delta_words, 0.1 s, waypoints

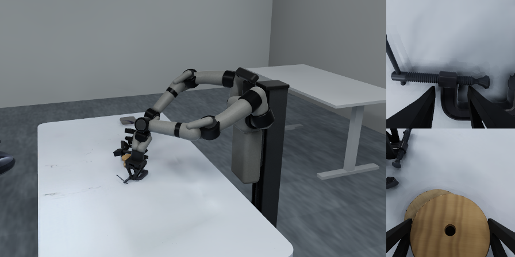R -306 786 1757, -28 61 -74, -93 1 36, 79. L -262 805 1587, -18 98 6, 34 0 94, 36. Base. Camera 823, 0 34 94, 100 0 0

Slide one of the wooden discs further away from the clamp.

R left 20 up 2 away 37 tipaway 1 close 15 L left 1 up 6 near 3 tipleft 1 open 1 B500500500
